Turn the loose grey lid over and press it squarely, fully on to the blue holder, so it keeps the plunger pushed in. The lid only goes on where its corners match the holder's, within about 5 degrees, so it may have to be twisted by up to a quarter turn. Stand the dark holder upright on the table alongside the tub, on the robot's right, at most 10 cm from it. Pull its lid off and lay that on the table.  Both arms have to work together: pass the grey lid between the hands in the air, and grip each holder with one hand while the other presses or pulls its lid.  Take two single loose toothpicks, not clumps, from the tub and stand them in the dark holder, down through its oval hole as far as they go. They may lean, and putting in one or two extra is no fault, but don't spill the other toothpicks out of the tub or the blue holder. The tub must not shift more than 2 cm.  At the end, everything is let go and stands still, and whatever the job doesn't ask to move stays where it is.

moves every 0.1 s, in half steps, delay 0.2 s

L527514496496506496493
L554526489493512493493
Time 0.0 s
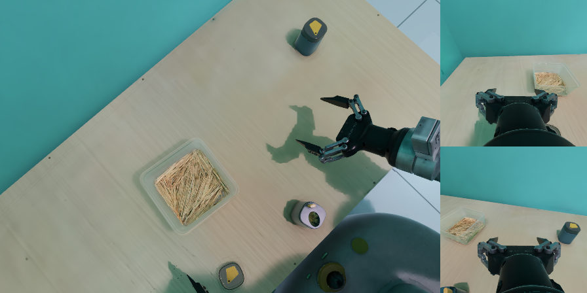C579 R543659296431558544554499584104e668607210 L472658212444557560575505565104e580606103

L562530486492512491494e485472448
L562530486490512493490e478472446
L565530489489514491492
L562528489492512491494
L559526489492514491491
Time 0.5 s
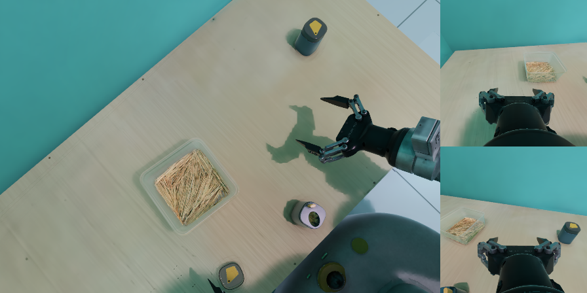C579 R543659296431558544554499584104e668607210 L486666209454565560582504557091e577601095

L562530486492514491492e483476466
L555526488492512491494e483480469
L537516492494508494500
L530510496497506497492
L531514495496506496492
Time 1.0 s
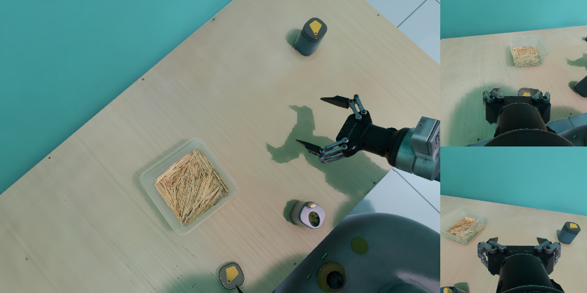C579 R543659296431558544554499584104e668607210 L499672207465572560587502549082e576597089

L531514495496506496494
L523510495497506497500
L521510496497504497500
L516508496496504499500
L516508496e482492487
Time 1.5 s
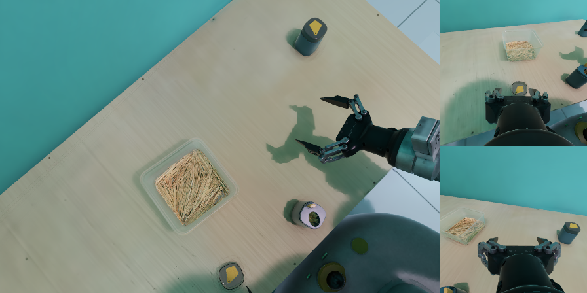C579 R543659296431558544554499584104e668607210 L505674206470574560589501545074e575595087

L514506497499504499500e480492486
L516506499
L513504499499502499500
L509504497
L503502497
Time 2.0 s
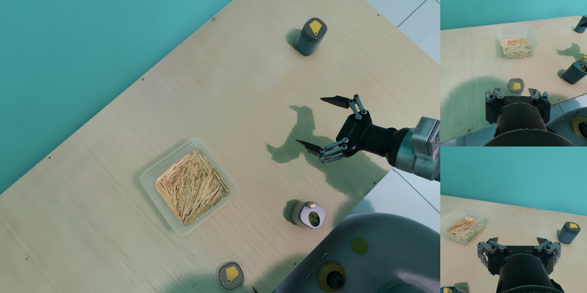C579 R543659296431558544554499584104e668607210 L508676205472576559590500543074e573594085

hold
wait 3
L491522517
L483546534500502500500
Re520494531 L478556544
Re525490540 L478556544500502500500
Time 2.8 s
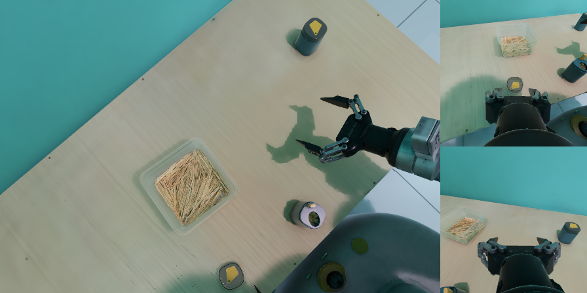C579 R543659296431558544554499584104e669607211 L507680208472576559591501542074e571596087

L488534528501502499460
L494512511501502499460e484508507
L500502503500500500466
L500500503500500500479
L500500503501500499479
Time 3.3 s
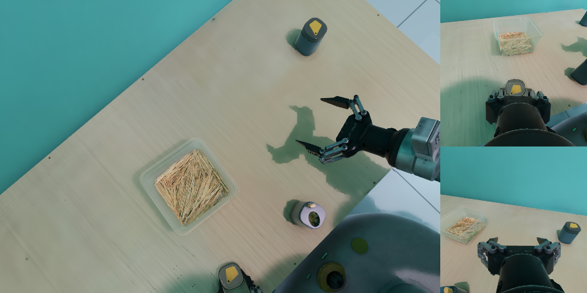C579 R543659296431558544554499584104e671606214 L505687213473576559591501541052e567602093

L500500503501500499479
L500470506504500496490
L503440509506502492490
L501434510506502494490
R496484487504490507500e536478537 L505442520513506485490
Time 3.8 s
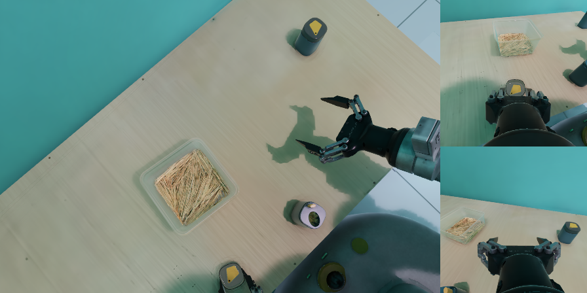C579 R543659296431558544554499584104e673605216 L505682214476576561591496540052e565602092

R493470476510478516500e556466546 L515448530520508472490e455492485
R497472469511474514495 L501444530521508470490e445494487
R497474466510476516495 L505444531521508470490
R499472470510476516493 L505446531521508470490
R502476470511476514500 L508448531521508470490e443494497
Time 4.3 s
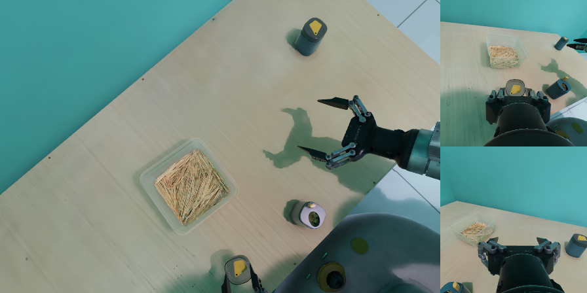C579 R540651291418544535539499592100e681600223 L509668221497568574590469532052e557600090

R500474472511476514495 L505448531521508470490e435490494
R499476470510474516500 L507452530520508472490
R500474472510474516495 L510452533521508470490
R500476472511476514500 L511450531523508469490e442494507
R497474472511476514495 L507450530520508469490e435490505
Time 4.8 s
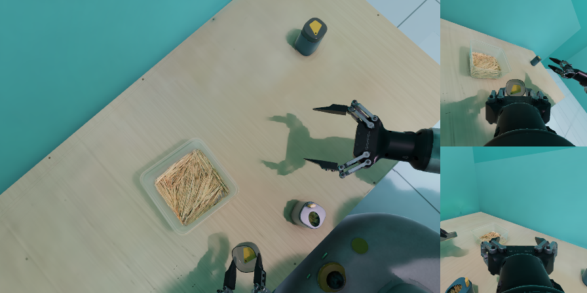C579 R538642283405527518517494598094e686595229 L513654230520549585579440516052e546600091

R497474472510476516500 L508454528519510470490
R495472474510476516495 L512452533523508469490
R493474473510476516500 L510452533522508468490e455502522
R493470473511476517495 L512452533522508468490e446498522
R496472473511476517500 L508452531520508472490
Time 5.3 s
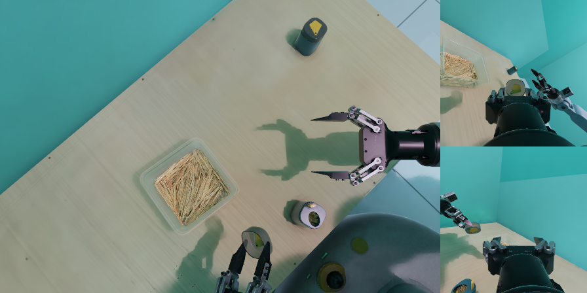C579 R537633275401511498496485599087e687593237 L517640238538522590557418496052e535602096

R495472474511476517495 L512454533520508469490
R495472474510476516500 L511450534522508468490e467512538
R493470473510476516495 L511450534522508468490e461506538
R493470473511476517500 L511454531521510470490
R492470474511474517495e466524519 L512450533523508469490
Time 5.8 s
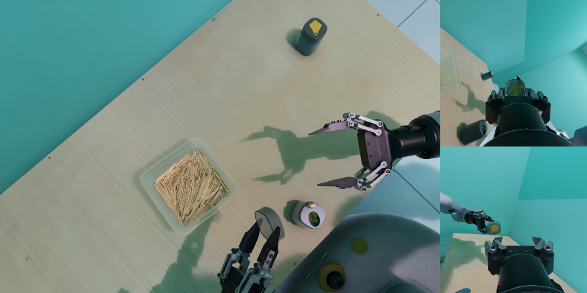C579 R535624267403496476478473594081e682596245 L520626246546492588532409475052e527604105

R492470474513474516500e462526515 L511450534522508468490e480514548
R490466479511478517495 L511450531522508468490e473510549
R492466477510478518500 L512454533521510470490
R496486484507486510500 L510474521511506483490
Re487512496 L503494509503500494490
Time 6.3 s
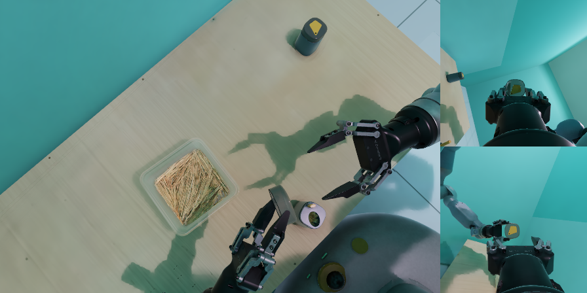C579 R533615259413484454463459583075e675600250 L523613254546461580503411455052e522607115

R501506499e494510486 L496500499
Le492494497
R501506501 Le490494498
R501506499
R501504499
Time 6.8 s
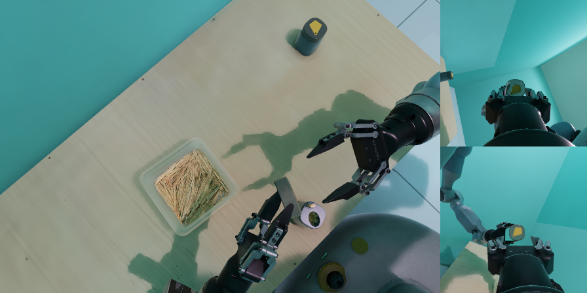C579 R533614259414484452462457582075e673601251 L523612255545459579500411454052e522609119

hold
hold
hold
hold
hold
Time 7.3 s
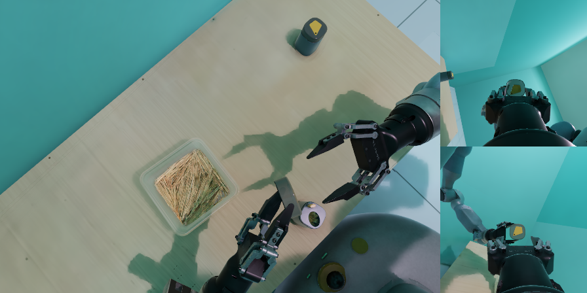C579 R533615259414484452462457582075e672602251 L523612255545459579501412453052e521608118

R477492488
R454486476
R442476467 Le469484497
R444474468e454536467 Le459478495
R468482481499500501460e468526473 L504506499
R487486496500500503460 L501502501
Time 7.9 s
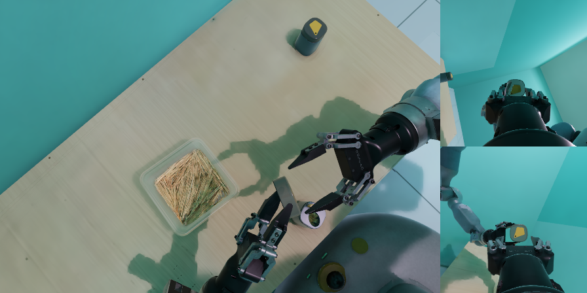C579 R523613253414486452461458582075e668605248 L523612255545459579501412453052e519607118

R499494504501500501466
R500498497501498501478
R500498497500498500478
R500498497500500500478
L499500499500500500523
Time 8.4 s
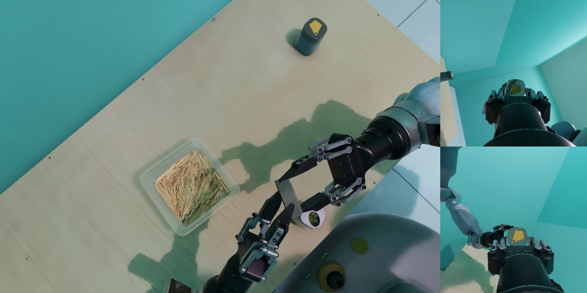C579 R522612253414485452462458583052e665608246 L523611255545458579501412453052e517606118

L499500499500500500523
L499500501500500500519
L499500501500500500506
hold
hold
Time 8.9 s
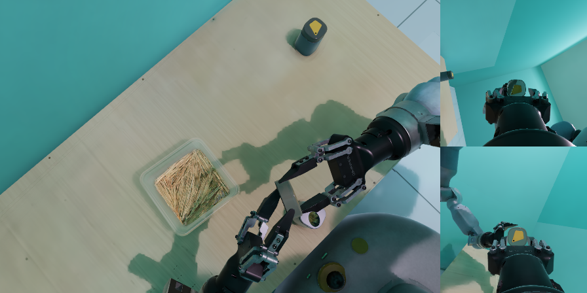C579 R522612253414485452462458582052e666607246 L523612255545459579501412453074e516605117

hold
R520506509503498494490 L490516476500500506500
R542512515507498487490 L481534455498500510500
R538510516506500489490 L481534460497500508500
R527522504510498482490e523486500 L502538479498502518500e469478494
R524540502514494472490e521484510 L520546486501502533500e466478500
R528542506517494469490 L520552486501502538500
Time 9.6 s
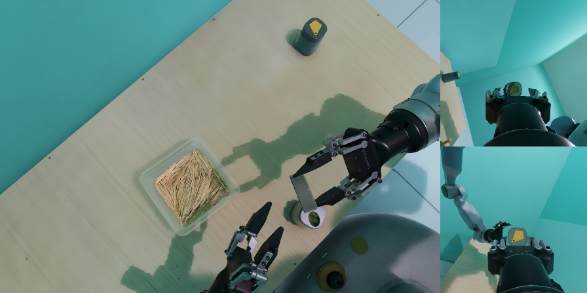C579 R529616254413496450456459580052e672603249 L521618249549463579508412453074e513603115

R528544506517494469490 L520550486502502537500
R528544503517494469490 L520548486500502537500
R528544503517496469490 L519548485500502537500
R527544502517496469490 L520546486501504538500
R528544500516494468490 L523546489501504538500
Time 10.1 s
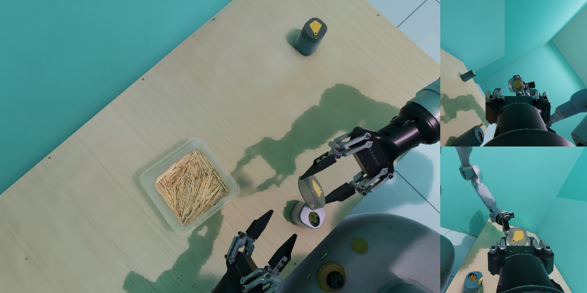C579 R536628256419529448441462571052e676597255 L526631245559481578537420452074e509599114

R527542502516494468490 L520546489502502537500
R525540503517494469490 L521546487502502537500
R525542503516494470490 L523548486500502537500
R525542503516494470490 L524546485500502537500
R525542506517494469490 L524546485502502537500
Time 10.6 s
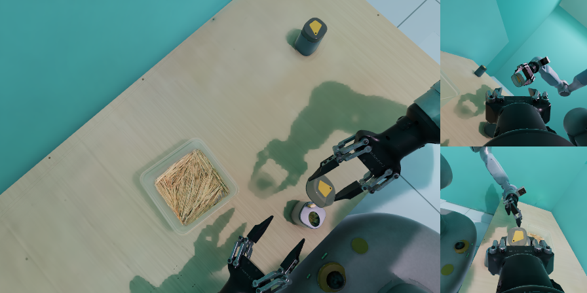C579 R544640257435558451428473564052e677591263 L530644242564502577562438451074e507596111

R524540504517494469490 L524546485502504537500
R524540504517494469490 L524548485501504535500
R525542503517492469490 L524546485501502535500
R524542504516494470490 L527546485501502535500
R524542504516494470490 L527544485502502537500
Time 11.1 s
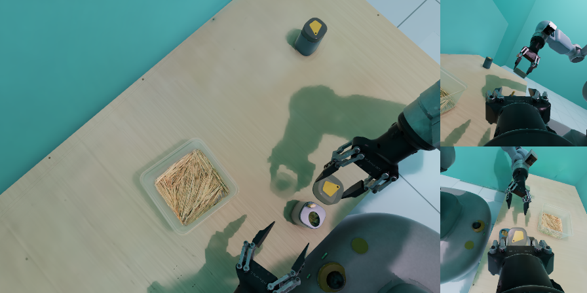C579 R552653258458581459419486557052e672589272 L535657239560523576578463449074e507593106

R511522503509496483490e473486538 L518522490501502521500e514500486
R508518503507498485490e473484538 L518520490500502517500e513502487
R518530513513498479490 L513528493501502521500
R514528506510496482490 L518526490501502521500
R506516503504498490490 L511516492500500511500
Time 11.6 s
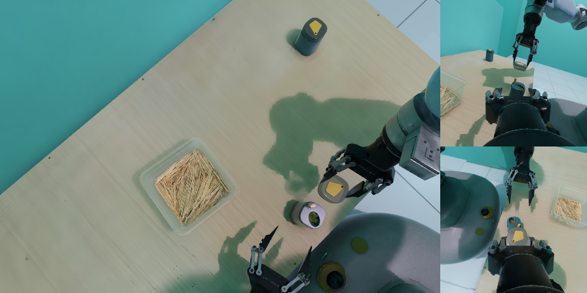C579 R557660259477592468415497553052e665587280 L539666237554536576584484448074e509592102

R499506504e488484523 L511510494500502508500
R499500504e496478524 L507516496501502513500
R500500508 L510516496501500513500
R500500506 L511514494498500510500
R499500504 L510512493498502510500
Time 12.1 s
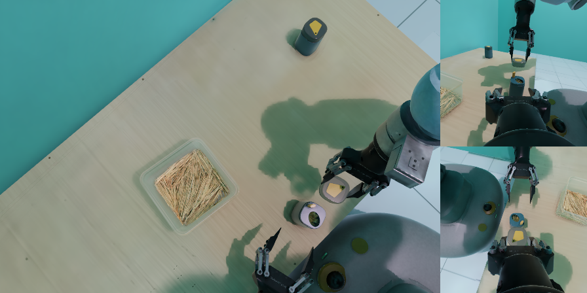C579 R558662259481593469415500552052e662586284 L540670236549542576585494448074e510592101

L509512494501502510500
Re497484517 L507512493500500508500
Re497484517 L507508496
R501500504 L504502499
hold
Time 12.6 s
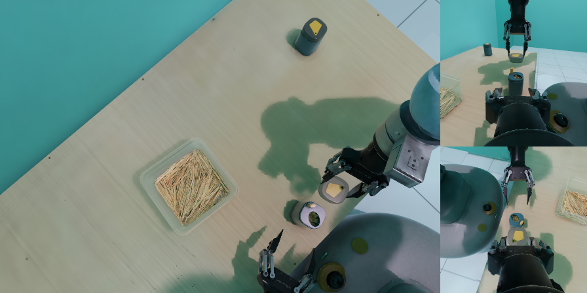C579 R558662259481593469415500552052e662585285 L542672235547545576585500448074e510592100

hold
hold
hold
hold
hold
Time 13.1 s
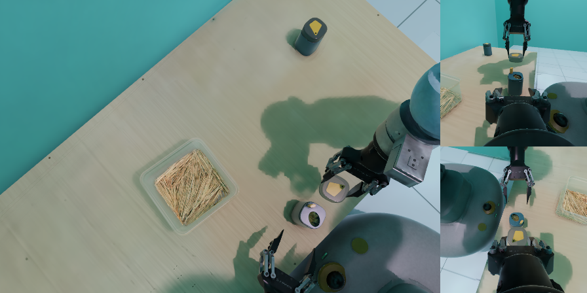C579 R558662259481593469415500552052e662584286 L542673235547546576585500448074e511592100

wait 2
L511512517
L522522534
L526524541
L518522536
L511520528
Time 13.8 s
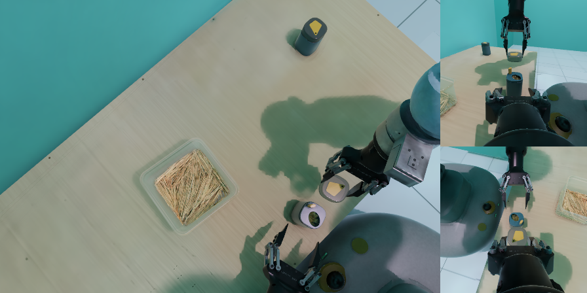C579 R558662259481593469415500552052e662584286 L546676240547546576585500447074e512596103

L506512517
L503510514
L504510516
L507508516
L504508513
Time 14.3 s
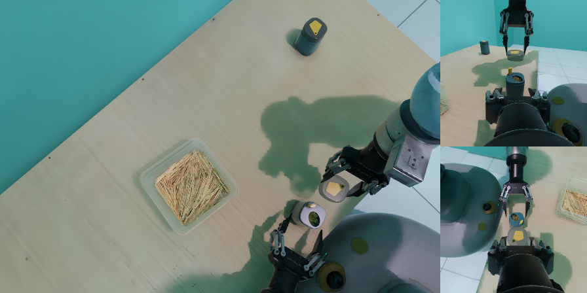C579 R558662259481593469415500552052e662584286 L549679245547546576585500447074e514600108

L503508511
L504508513500498500500
L504508513
L504506507
L500504503500500500460
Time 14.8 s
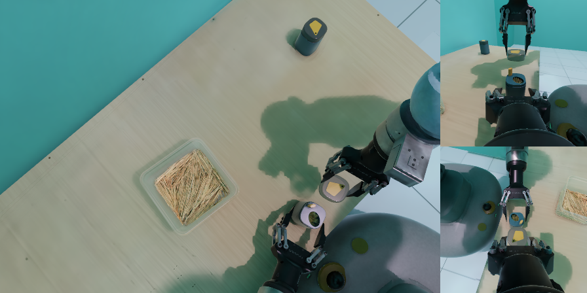C579 R558662259481593469415500552052e662584286 L550681248546546576585500448074e515602111

L497502500500500500460
L499500501500500500466
L499500501501500501476
L499500501501500501476
L499500501500500500476
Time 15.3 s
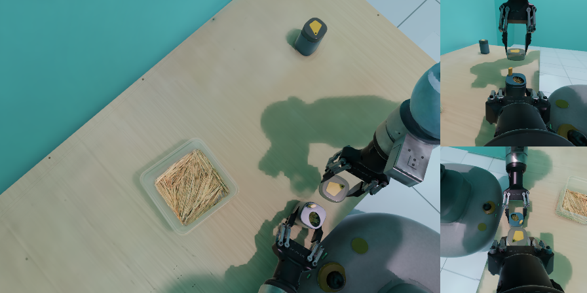C579 R558662259481593469415500552052e662584286 L550681248546546576585500448055e516602111

hold
hold
hold
hold
R485502476
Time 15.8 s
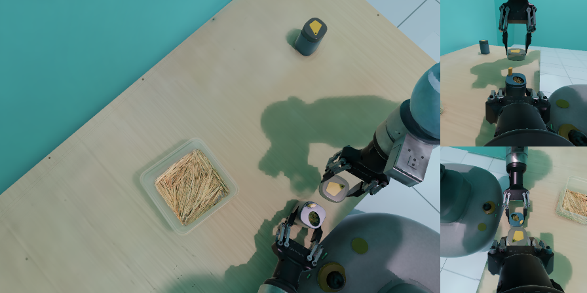C579 R558662259481593469415500552052e661585286 L550681248546546576586501448055e516602111

R469502449
R474500450
R475498455
R471500456
R472498452
R487514476
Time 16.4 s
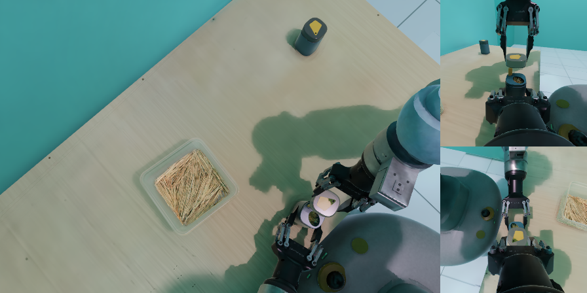C579 R551663249481593470415500553052e656589284 L550681248546546576586501448055e516602111

R497528494e496504499
R501532499e499502499
R504526499
R500520500
R501520499
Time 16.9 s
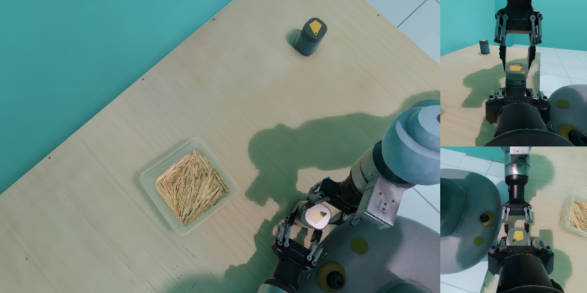C579 R549668246481593469415500553052e652592283 L550681248546546576586500448055e516602111

R503516497
R503516497
R501518499
R503518500
R501514501
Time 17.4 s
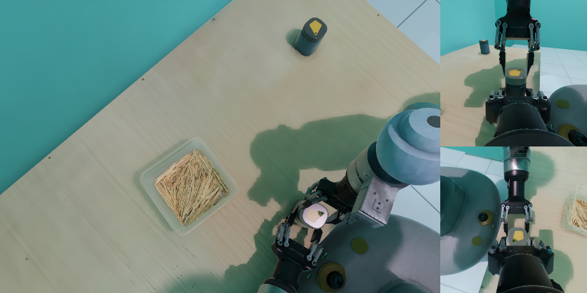C579 R549671246481593469415500552052e652593282 L550681248546546576586500448055e516602111

R501508501
R501508501
R501508501
R501508501
R501508501
R501508501
R501508501
R501508501
R501508501
R501508501
R501508501
R501508501
R501508501501502499514 L500500500500500500514
R501508501501502499507
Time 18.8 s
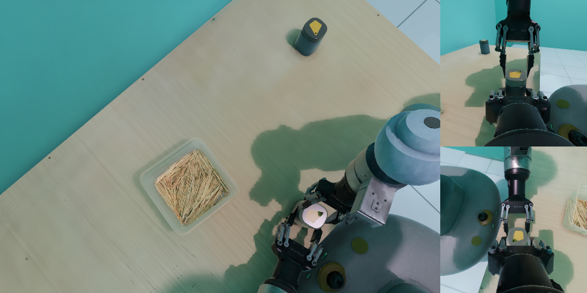C579 R549672246481593469415500552052e652593282 L550681248546546576586500448055e516602111

R503508500
R503504497 L500500500500500500494
L500500500500500500491
L500500500500500500493
hold
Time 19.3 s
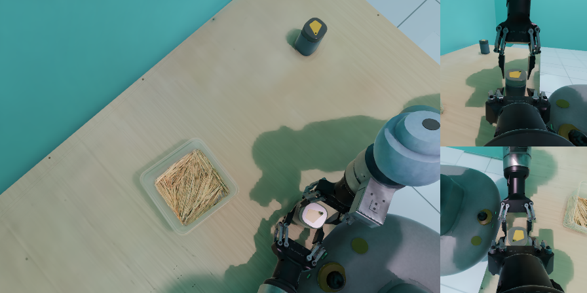C579 R549673246481593470415500553059e652594282 L550681248546546576586500448060e516602111

hold
hold
hold
R503478503500500500515 L493486487500500500516
R504456507500500500515 L485474476500500500516
R504424518500502503511 L471448456500498500511
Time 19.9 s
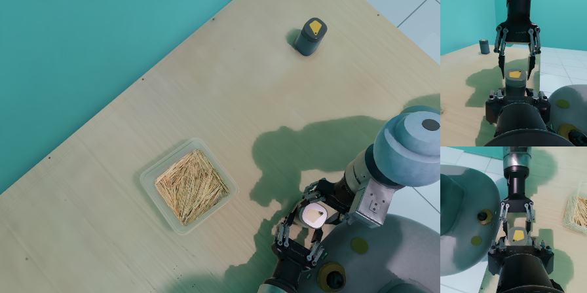C579 R550672246482593470415501553062e653592283 L550680247546546576585501448062e515600109

R505404528 L467426443
R504428535500508508500 L474422453
R500458537500514511500 L483426469
R508478534500518508500 L489426477
R504484518500510506500 L492456486
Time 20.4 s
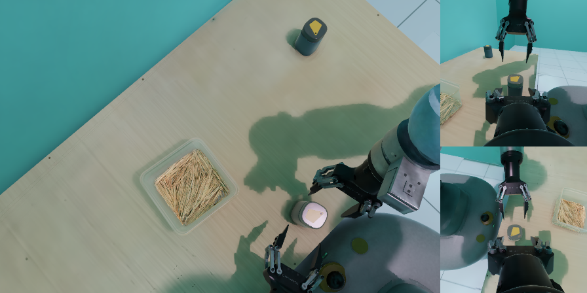C579 R551656253476592470419498558073e659586285 L543665237545546576586501449073e510590099

R507492533498516510500 L499484496
R507494552497528517500
R516496568500534517500
R516496562500534517500
R514494562498534518500
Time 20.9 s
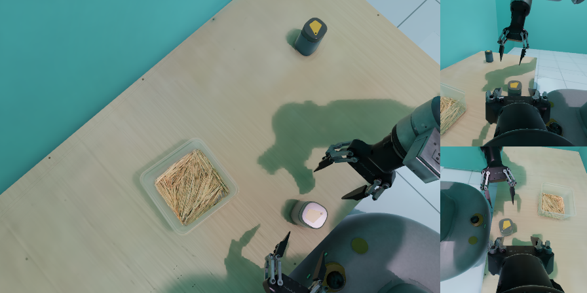C579 R553654264460588476434490574073e672581280 L542659235545546577586501449073e508586095

R514496562498534518500
R516498565498534516500
R516500565497534517500
R515502567498534518500e536514431
R515506567497536517500
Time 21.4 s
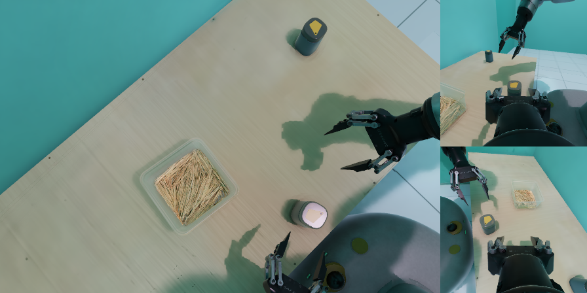C579 R555653280440579491462481590073e686578267 L542659235545546577586501449073e508586095

R514508565497536517500
R512510569498534518500
R514514568498534518500
R515516569497536517500
R515518567497536517500
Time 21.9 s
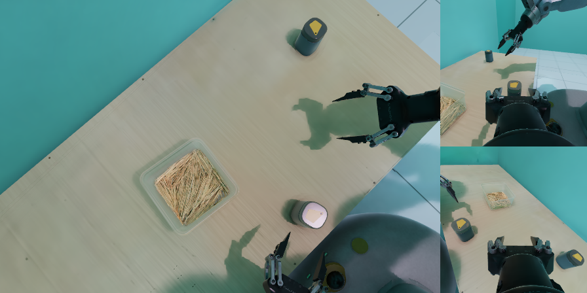C579 R557654297428568511494479598073e691584250 L542659235545546577586501449073e508586095

R514518568498536518500
R514524568498534518505
R515526569498534518505
R512526572497536520506
R511526571497536520500
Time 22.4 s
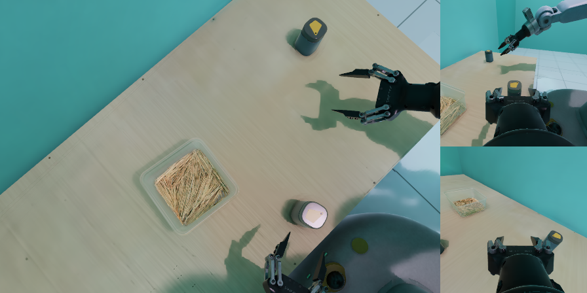C579 R561660314424556533528482594076e686594235 L542659235545546577586501449073e508586095

R511526571498536518500
R512526572498534518500
R511524565498532518500
R509522558500528514500
R505516545498522513500
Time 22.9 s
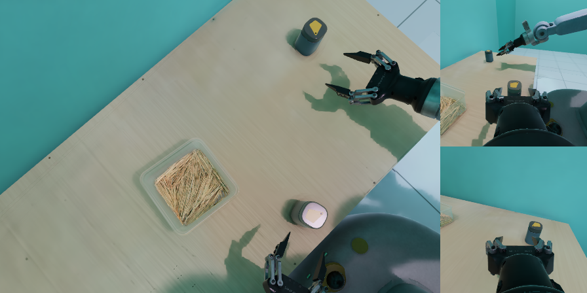C579 R564667331429545555557491581079e676604226 L542659235545546577586501449073e508586095

R503506528499512507500
R504504524500510506505
R503504525500512506505
R501506524500512506500e490506510
R501502521500508506500e496502516
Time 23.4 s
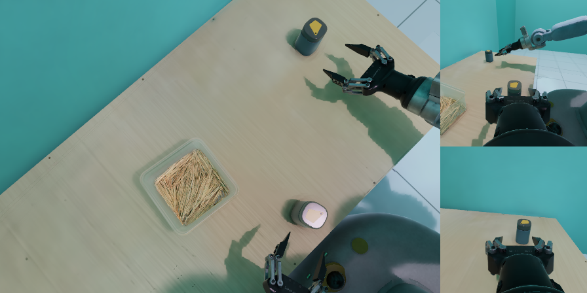C579 R565670338434541563568496573083e669608224 L542659235545546577586501449073e508586095

R500504517500506506500
R501502518500508506500
R501502518500508506500
R500500520501508504500e496502513
R500500514e503498517
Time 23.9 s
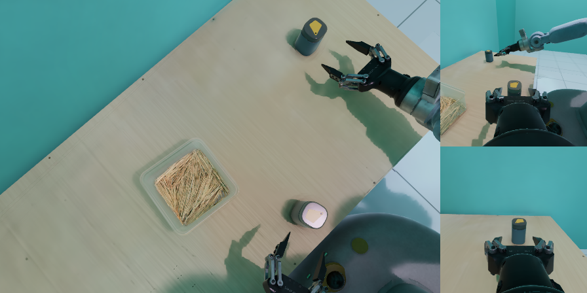C579 R566672341437538568573499568084e667610225 L542659235545546577586501449073e508586095

R496498504
R499496504
R499496504
R499494504
R497496503
R499496501
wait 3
R484512518500498500500
R467526535500496500500
R460534545
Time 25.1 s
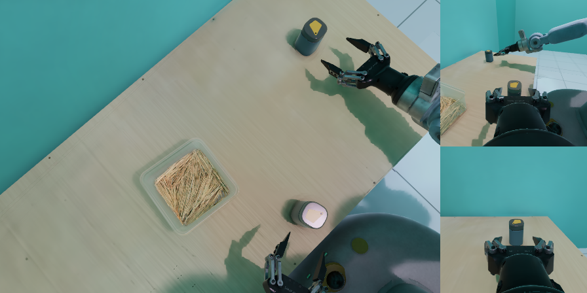C579 R565672344438537569575500567084e665610228 L542659235545546577586501449073e508586095

R463538542499496499500
R461538541499494499500
R463536545
R479526527499498499460
R493514507499498499460
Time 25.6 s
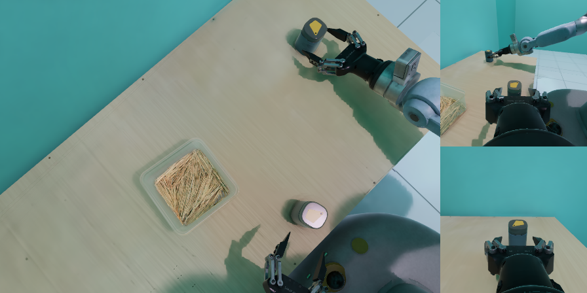C579 R554680355436537567572500569084e656614238 L542659235545546577586501449073e508586095

R503508497500500500460
R500504497500500500474
R500504497500500500476
R501504499500500500476
R501504499500500500476
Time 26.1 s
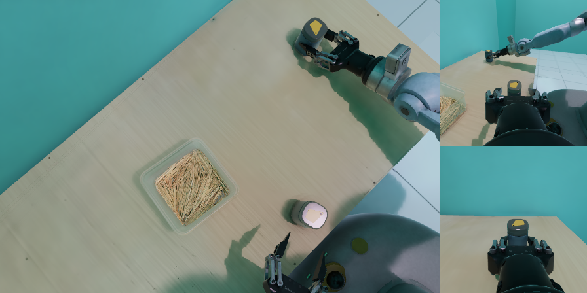C579 R554681356435537567572500570054e653614241 L542659235545546577586501449073e508586095

R492478486499492499490
R482452473499484499490
R485454481501488501490
R473474470503482503490
R461492449501470501490
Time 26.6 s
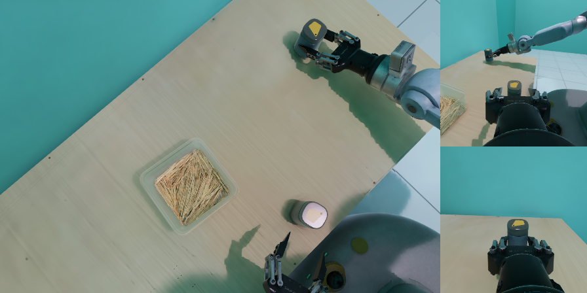C579 R551675353431538562567500574054e656613242 L542659235545546577586501449073e508586095

R472494460500476500490
R473494462500478500490 L487498521492490500500
R462494447500470500490 L477496542483478500500
R468494459501476501490 L484486544492482500500
R469492463501476501490 L485484542492482500500
